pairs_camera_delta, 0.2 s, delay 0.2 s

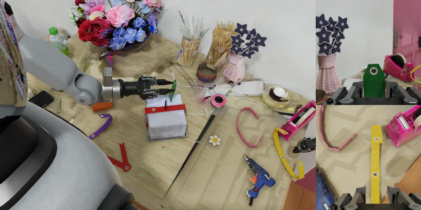R 465 150 800, -4 38 92, 99 -11 9, 31. L 49 -68 886, 99 -6 16, 14 80 -58, 34. Camera 848, 0 -59 -81

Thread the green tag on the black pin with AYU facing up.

R: position x=+0 y=+0 z=+0 grip=+1 | L: position x=-7 y=+3 z=+0 rotation rx=-0.5 ry=-1.2 rz=+0.9 grip=-4
